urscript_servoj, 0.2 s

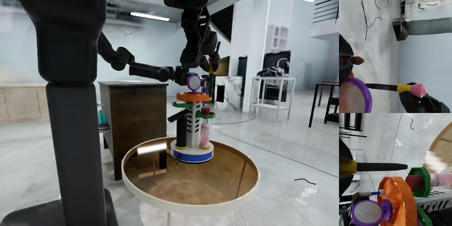R joints -20 -76 26 -138 93 -35 26, 438 -172 411, 69 43 -58, -53 85 0, 20. L joints -45 25 -50 -63 34 -6 -63, 515 -26 347, 0 -98 -19, -100 0 -2, 13. Camera -2 -698 377, 44 87 -21, 89 -45 1
servoj([-0.3525, -1.3214, 0.4515, -2.4025, 1.6211, -0.6165, 0.4469]) # right
rq_move(202) # right
servoj([-0.7774, 0.4359, -0.8805, -1.0923, 0.6003, -0.1107, -1.0918]) # left
rq_move(220) # left

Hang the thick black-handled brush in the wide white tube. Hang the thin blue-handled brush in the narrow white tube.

rq_move(241) # right
servoj([-0.7758, 0.4177, -0.8828, -1.0486, 0.5936, -0.1369, -1.1034]) # left
rq_move(255) # left
